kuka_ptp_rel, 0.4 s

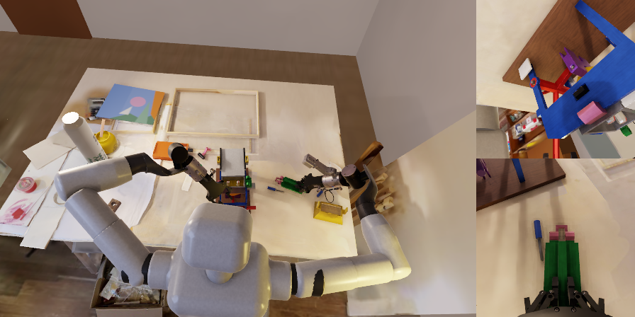R joints 53 73 -57 -86 40 20 65, 451 -290 53, 24 65 -72, 93 -36 -2, 12. L joints -127 45 126 -109 119 12 58, 294 15 172, -28 -65 -71, 71 -64 30, 31. Camera -195 -36 1152, 57 1 -82, 6 -100 3

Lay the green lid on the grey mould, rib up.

R: PTP_REL {A1 11.24, A2 0.78, A3 0.61, A4 -0.98, A5 -1.07, A6 8.93, A7 8.29}
R: GRIP(0.0)
